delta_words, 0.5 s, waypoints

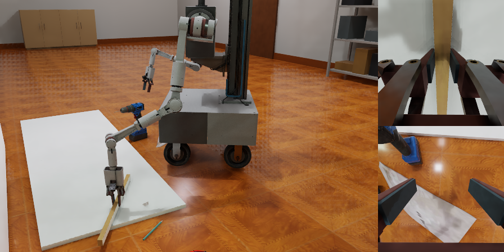R -338 641 2556, -22 97 -14, -52 1 85, 78. L -355 914 1402, 0 100 1, -100 0 4, 20. Base. Camera 960, 0 34 94, 100 0 0

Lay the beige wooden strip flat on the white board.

R right 0 L right 1 up 37 away 4 tipnear 1 ccw 2 close 20 B500500500
